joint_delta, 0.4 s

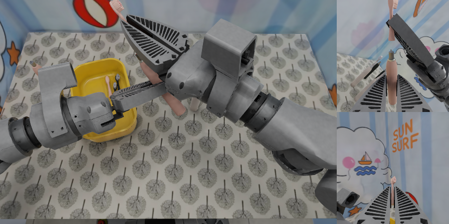R joints -68 -42 -22 -118 42 -7 7, 467 -10 309, 75 67 2, 67 -75 -3, 8. L joints 56 24 13 -89 -53 48 -48, 396 -57 218, 27 -96 -6, -65 -23 72, 26. Base. Camera 177 -28 580, 40 -7 -91, -16 -99 1

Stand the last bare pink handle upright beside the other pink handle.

R516521478486499444441492 L548546440429490514531474 B500500500
